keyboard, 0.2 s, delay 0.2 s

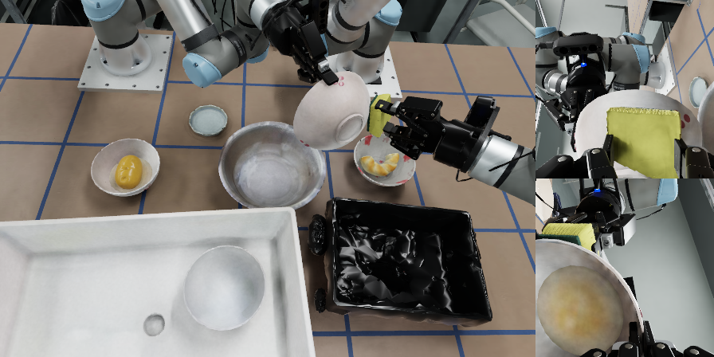R 132 421 443, 49 1 -87, -14 -99 -9, 7. L 237 480 421, -80 16 57, 18 98 -2, 47. Camera 798, 5 86 50, 100 -6 0

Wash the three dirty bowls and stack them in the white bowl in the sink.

R> a1 e2 x7 L> f1 w8 x40
